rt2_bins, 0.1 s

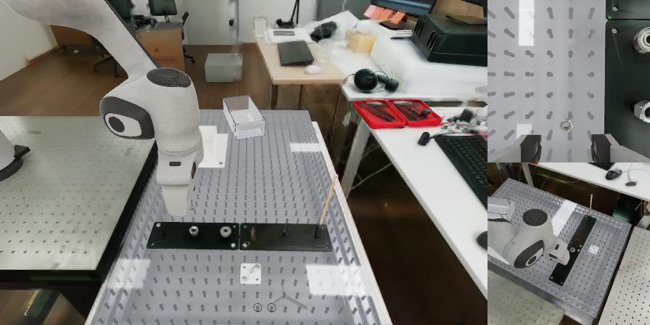R 596 21 48, -1 0 -100, 25 -97 0, 39. Camera 829 -373 504, -19 75 -63, 97 25 0

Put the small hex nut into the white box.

0 128 128 125 128 128 140 123
